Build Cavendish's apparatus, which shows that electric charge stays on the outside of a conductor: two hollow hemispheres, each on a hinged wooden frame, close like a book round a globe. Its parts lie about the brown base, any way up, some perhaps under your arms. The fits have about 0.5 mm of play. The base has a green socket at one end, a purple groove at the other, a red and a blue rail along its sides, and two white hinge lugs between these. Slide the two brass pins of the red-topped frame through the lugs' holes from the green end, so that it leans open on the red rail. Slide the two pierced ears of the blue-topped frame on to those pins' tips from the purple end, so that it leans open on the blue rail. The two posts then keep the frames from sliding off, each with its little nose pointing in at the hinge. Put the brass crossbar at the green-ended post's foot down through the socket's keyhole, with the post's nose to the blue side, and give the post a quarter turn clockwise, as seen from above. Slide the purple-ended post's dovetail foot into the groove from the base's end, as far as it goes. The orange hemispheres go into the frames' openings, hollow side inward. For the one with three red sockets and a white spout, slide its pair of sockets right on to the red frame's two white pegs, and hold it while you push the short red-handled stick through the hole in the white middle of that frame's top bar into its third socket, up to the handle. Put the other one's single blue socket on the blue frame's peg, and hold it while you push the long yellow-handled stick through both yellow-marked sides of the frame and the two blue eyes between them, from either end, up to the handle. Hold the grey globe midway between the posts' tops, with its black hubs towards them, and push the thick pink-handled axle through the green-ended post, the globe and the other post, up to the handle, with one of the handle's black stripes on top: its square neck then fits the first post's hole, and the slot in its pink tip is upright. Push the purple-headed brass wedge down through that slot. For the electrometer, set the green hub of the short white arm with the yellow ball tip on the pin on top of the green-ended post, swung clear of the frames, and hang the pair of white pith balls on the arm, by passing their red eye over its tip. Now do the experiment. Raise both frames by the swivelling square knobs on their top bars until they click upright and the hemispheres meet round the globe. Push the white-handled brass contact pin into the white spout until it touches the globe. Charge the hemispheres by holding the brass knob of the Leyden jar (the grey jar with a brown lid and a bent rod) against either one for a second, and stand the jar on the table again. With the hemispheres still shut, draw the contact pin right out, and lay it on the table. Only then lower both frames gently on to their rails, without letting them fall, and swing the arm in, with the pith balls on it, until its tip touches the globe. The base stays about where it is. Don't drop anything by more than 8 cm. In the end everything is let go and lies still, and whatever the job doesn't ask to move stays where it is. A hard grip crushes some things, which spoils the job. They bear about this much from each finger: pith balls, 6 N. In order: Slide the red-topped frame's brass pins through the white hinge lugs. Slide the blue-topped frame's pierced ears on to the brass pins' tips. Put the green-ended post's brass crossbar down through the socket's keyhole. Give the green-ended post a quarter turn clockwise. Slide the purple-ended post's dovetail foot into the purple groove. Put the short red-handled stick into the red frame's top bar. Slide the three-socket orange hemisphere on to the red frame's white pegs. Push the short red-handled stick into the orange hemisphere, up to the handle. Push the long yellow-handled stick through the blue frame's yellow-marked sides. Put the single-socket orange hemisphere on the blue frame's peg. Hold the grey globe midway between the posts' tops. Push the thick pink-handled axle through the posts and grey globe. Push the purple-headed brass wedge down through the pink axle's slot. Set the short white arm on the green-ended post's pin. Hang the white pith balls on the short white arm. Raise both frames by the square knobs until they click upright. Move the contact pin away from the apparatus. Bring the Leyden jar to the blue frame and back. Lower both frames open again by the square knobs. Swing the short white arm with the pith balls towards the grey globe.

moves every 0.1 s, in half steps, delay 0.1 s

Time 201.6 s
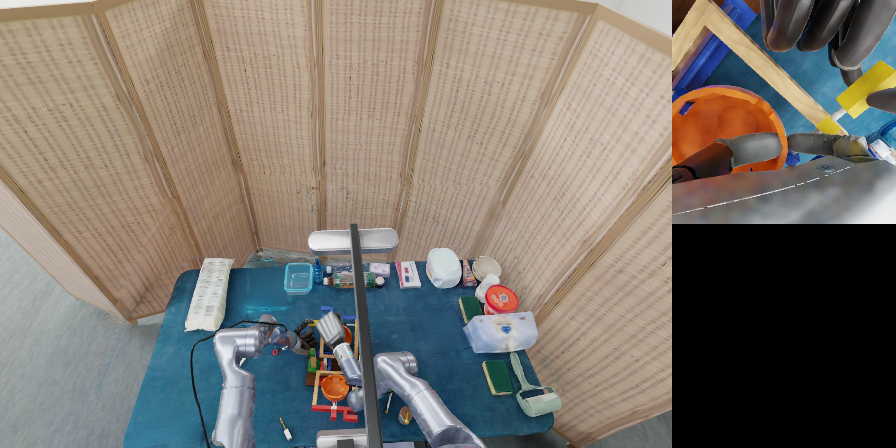C546 R498790398501592538434472570002e541712334 L481789404547507588500600492015e449686337

L502500500
R496500500
R496500500 L502498498
R494500500 L504498498
R494500500 L506498498
R494500500 L508498500
R492500500 L510498501
R492500500 L510498499
R500500500 L500500500
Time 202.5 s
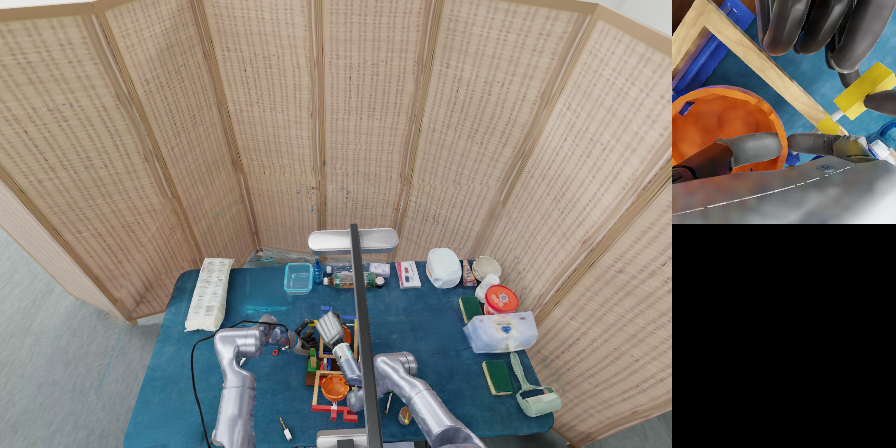C546 R497790398501592538435472570002e541712333 L481789404547507588499600492015e450686337

hold
hold
hold
hold
R500500500500504500500
R500500500500508500500
